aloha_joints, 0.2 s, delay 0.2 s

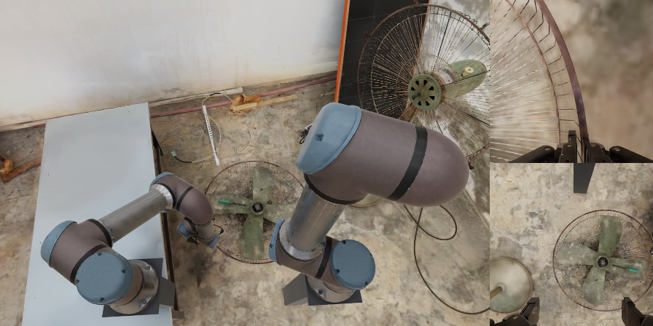R joints 65 -82 140 -151 -88 -24, 411 -338 385, 8 0 -100, 0 100 0, 88. L joints 56 38 55 -183 -90 -46, 421 179 -362, 0 -1 -100, -21 98 -1, 8. Camera -112 -28 1339, 49 -3 -87, -5 -100 0
[0.972, 0.657, 0.965, -3.187, -1.578, -0.796, 0.09, 1.140, -1.436, 2.440, -2.643, -1.541, -0.418, 1.00]

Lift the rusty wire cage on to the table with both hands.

[1.016, 0.656, 0.903, -3.124, -1.577, -0.669, 0.00, 1.152, -1.345, 2.425, -2.689, -1.554, -0.416, 1.00]
